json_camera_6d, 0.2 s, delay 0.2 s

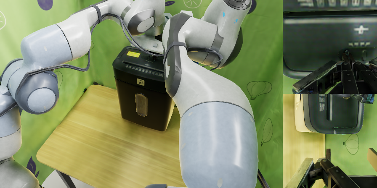R 186 -137 802, -7 22 97, 32 -92 23, 66. L 64 -172 986, 9 52 85, -92 -28 27, 5. Camera 1001, 0 -69 -72
{"right": {"position": [0.186, -0.137, 0.802], "rotation": [-0.945, -0.326, 0.001, 0.317, -0.920, 0.231], "gripper": 0.066}, "left": {"position": [0.064, -0.172, 0.986], "rotation": [-0.378, 0.808, -0.452, -0.921, -0.282, 0.268], "gripper": 0.005}}

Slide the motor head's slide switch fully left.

{"right": {"position": [0.186, -0.137, 0.802], "rotation": [-0.945, -0.327, 0.001, 0.318, -0.919, 0.232], "gripper": 0.066}, "left": {"position": [0.037, -0.180, 0.992], "rotation": [-0.378, 0.804, -0.460, -0.921, -0.277, 0.272], "gripper": 0.000}}
